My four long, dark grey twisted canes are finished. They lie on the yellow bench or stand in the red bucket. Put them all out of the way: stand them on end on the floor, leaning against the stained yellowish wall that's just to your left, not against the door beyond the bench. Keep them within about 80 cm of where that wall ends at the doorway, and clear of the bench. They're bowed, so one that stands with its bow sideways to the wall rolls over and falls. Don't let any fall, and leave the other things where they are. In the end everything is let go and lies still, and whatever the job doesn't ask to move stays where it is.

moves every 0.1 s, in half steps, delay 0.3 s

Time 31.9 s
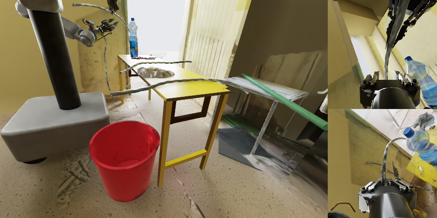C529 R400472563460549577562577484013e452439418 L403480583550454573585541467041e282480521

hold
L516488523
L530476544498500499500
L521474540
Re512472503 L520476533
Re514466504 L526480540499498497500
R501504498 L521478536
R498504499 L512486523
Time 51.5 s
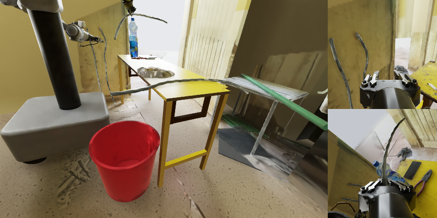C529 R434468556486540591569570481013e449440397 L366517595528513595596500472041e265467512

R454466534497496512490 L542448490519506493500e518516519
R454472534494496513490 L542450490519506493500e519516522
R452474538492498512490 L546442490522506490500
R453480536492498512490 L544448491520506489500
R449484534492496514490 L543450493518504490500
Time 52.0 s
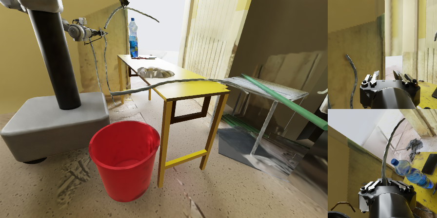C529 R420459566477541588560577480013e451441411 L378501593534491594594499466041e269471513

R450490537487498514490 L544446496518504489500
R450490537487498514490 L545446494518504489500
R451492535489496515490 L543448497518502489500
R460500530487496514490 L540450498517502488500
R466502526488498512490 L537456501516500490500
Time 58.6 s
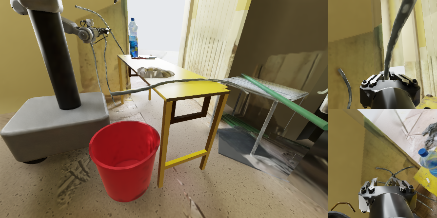C529 R405450564458543580570572499041e456427416 L379500606530487595595504471013e274475520

R512502477505494489500e507450475 L474536499489496504490
R519502467508488482500 L465550500484494506490
R531508459509488480500 L455558497481492507490
R517504477506494487500 L472534498489496504490
R518504475505494489500e502452477 L474534499488496501490
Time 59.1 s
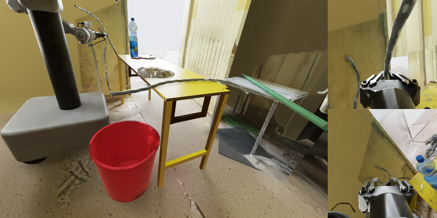C529 R409450557457543579578562509041e458419409 L371511606526499597596505474013e271473518

R520504465507488484500e502440470 L465550500484494502490
R539510458506488476500 L457558498482492505490
R522508475504494486500 L472536498489494504490
R525506474503494488500 L472534498488496501490
R528510462504488482500e494458473 L463550499483494499490e489490504
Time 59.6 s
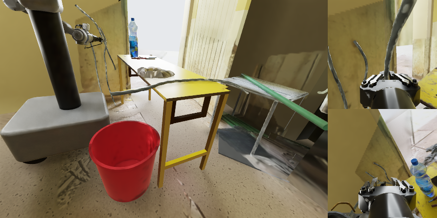C529 R415451549456544578585549521041e457411401 L363524605520514597598504479013e269471517

R539512456503488479500e494450469 L454558499482492501490
R527508475501494487500 L474534499490494502490
R528508473501494487500 L472534498488494501490
R531512459502488481500 L465550500483492499490
R545512454503490479500e489468471 L456558500483490499490
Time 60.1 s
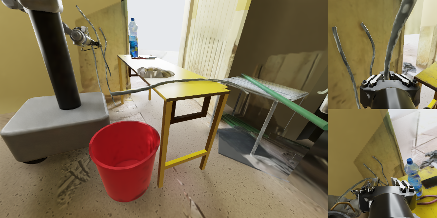C529 R421453541455547576588537529041e456404394 L355535605515526595599503484013e267469516

R528508473501494487500e494470484 L471534502491494500490
R528510471499492487500 L471536500489494500490
R534514458499488482500 L463552499484492497490
R547516453498490479500 L454560499481490498490
R528510471499494487500 L471534502489494500490
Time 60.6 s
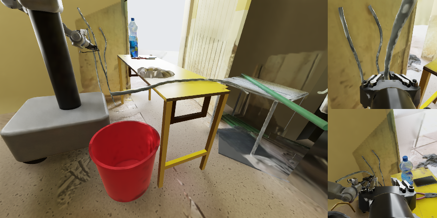C529 R427455532455553572589523539041e454399389 L348546604510538592599499490013e266469515

R528510471499494487500 L472532503492494499490
R535518457497488481500 L464550501486492496490
R546518451496488480500 L453562501482490496490
R530510472497494488500 L470534504489494500490
R530510472497494488500 L470534504491494500490
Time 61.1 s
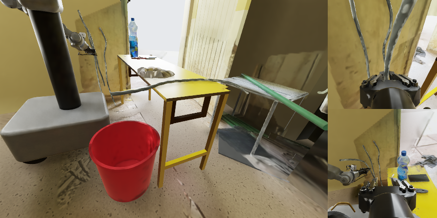C529 R437459520457562566587509548041e452396384 L339561604504552585600494498013e266468515

R535518457495488482500 L463550503486492496490
R547520449496490480500 L454560504484490497490
R531512470497494488500 L472534505492494499490
R529514469497494488500 L474534508492494499490
R537520457495488482500 L467550505486492496490
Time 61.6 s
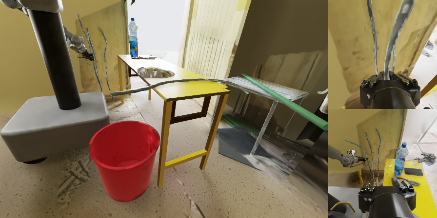C529 R445463511461569561583499555041e450393381 L330572603500562579600493506013e266468515

R545522448494488480500 L456560509486492496490
R529512469495494487500 L473534507492496499490
R529512469494494489500e496506489 L472534509493494501490
R537520457492488483500e494508489 L467550509490494498490
R546522451493488481500 L456560511488492497490
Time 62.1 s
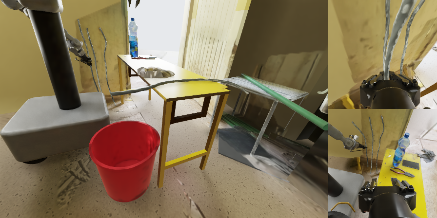C529 R452467502466576555578491562041e448392378 L323583604498569572599491511013e267469516

R528514471497494488500 L468536508492494499490
R529514469497494488500 L472534514494496499490
R537522457492488483500 L471550515492496499490
R543526449490488482500 L456560520490494502490
R529514469494494489500 L470536513495496502490
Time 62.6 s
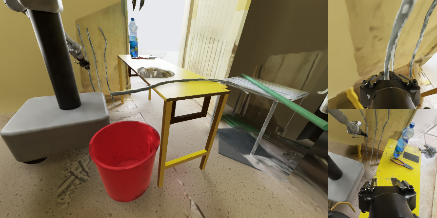C529 R461472492473584547569483571041e447392375 L316596606497576565598489517013e270472518

R528516467494494489500 L472534518497498501490
R538522456492488483500 L470548522494500499490
R545528448491488481500 L458558525493498501490
R529516469494494489500 L469534519
R527516468493492490500 L477530518
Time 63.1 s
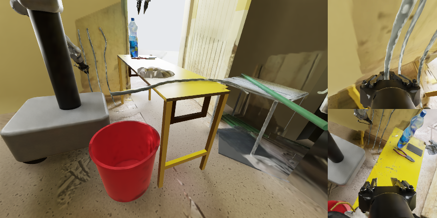C529 R470478481481590539559479578041e446391374 L308608610496580560598491519013e276476522

R539524456492486483500 L477538527497500501490
R545528448491488481500e493512486 L471544531
R545528448490488482500e493514486 L480526520
R542530451491486485500 L489510504
R545530450492484483500
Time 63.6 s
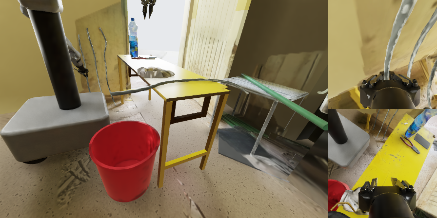C529 R480483470491595530547477585041e445392371 L302617616495581559598492520013e282479527

R526520468495492491500
R525522469495492491500
R539530458491486485500
R544536447490486484500
R526522468495492491500
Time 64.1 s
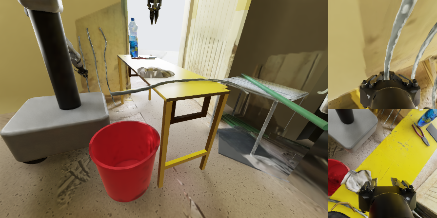C529 R488488462499597525535477591041e443394369 L301618616494581559598492520013e284480528

R526522468495492491500
R537530457492486488500
R541538448491484487500
R526526466494490493500
R526526468494490493500
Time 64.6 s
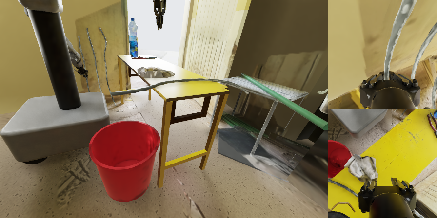C529 R499496451509598518519480596041e443395368 L302618616494581559598492520013e284480529

R539532458492484488500e497520492
R541542448492482488500e495522491
R527526468496490494500
R527526468496490494500
R537534462493482490500
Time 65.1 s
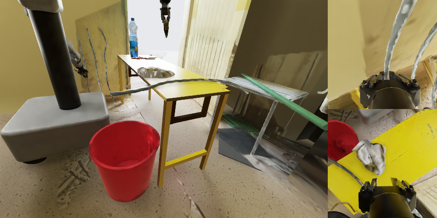C529 R507503441516598514505485599041e442398367 L302618616494581559598492520013e284480529

R538546449491482491500
R526530466494490495500
R525532469495488496500
R536538468494480493500
R539550452493480492500
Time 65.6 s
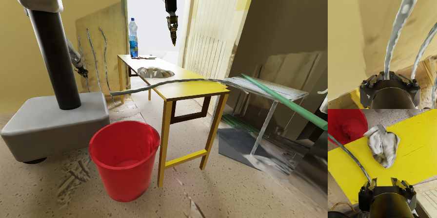C529 R516511433521597512490490599041e442401367 L302618616494581559598492520013e284480529

R525532469495488496500
R521536472496486498500e514494522
R531544475495478498500e522494534
R535544461493482497500
R527532470495488498500
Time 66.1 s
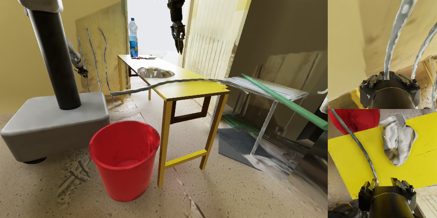C529 R524521427524596513472494596041e445403370 L302618616494581559598492520013e284480529

R517532481496490498500
R513530491496490498500e516498532
R509530489496492500500e518494532
R511520490497494501500
R513514491498496499500
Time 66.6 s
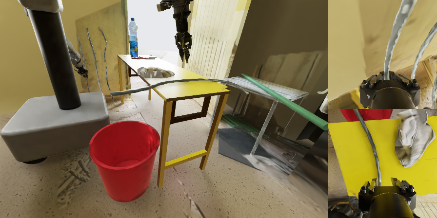C529 R529529423524596513462497592041e448404375 L302618616494581559598492520013e284480529

R507516490498496499500
R503516493e510494522
R505516494498496499500e513492525
R508512493496494498500
R505506494
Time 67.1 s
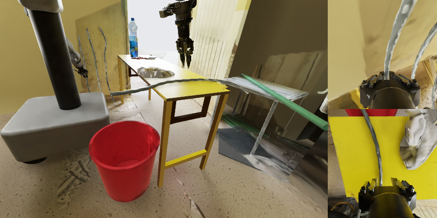C529 R531533422523596513458498591041e451404381 L302618616494581559598492520013e284480529

R501504494
R500504496
R500504496
hold
hold
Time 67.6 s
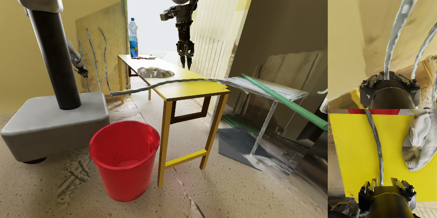C529 R532534421524596513456499590041e452403383 L302618616494581559598492520013e284480529

hold
L497504501498492504490
L494508504496486505490
L500510504497486503490
L495510506497486503490
L494514504497486503490
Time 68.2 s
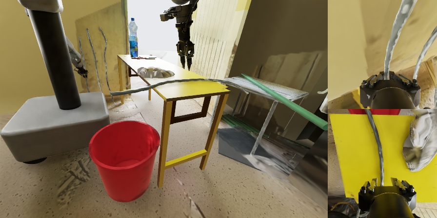C529 R532534421524596513456499590041e452403383 L301618616490582557597494525013e286481529

L495512506498488504490
L497512501499494502490
L498510499
L497510497
L500500500
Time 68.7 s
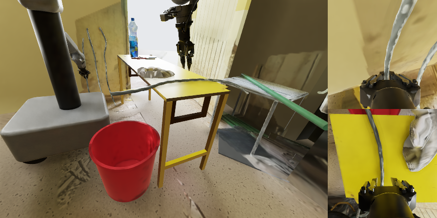C529 R532535421524596513456499590041e452403383 L300621618483582554594497534013e292483531

L500500500
hold
L496500500
hold
hold
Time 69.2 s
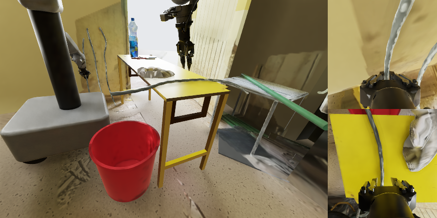C529 R532535421524596513456499590041e452404383 L300622618483582554594498534013e293484532

R502504501
R504510502
R504512502502500501500
R504512500
R507512499e508502521
R506512501e509500524
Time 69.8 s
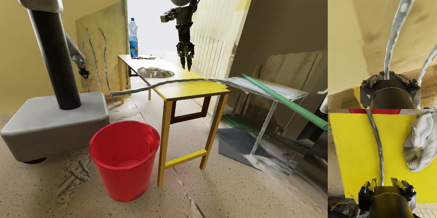C529 R532537421523596513456498590041e453405385 L299622618483582554594498534013e293484532

R507510499502500501500
R508510497
R505512498
R504512502
R505512502
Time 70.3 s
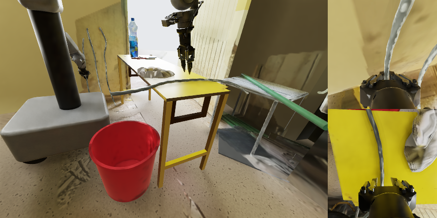C529 R533540421523596514456497590041e454406388 L300622618483582554594498534013e293484532

R505510502e506504520
R507510503e507502523
R507510499
R506510496
R503514499
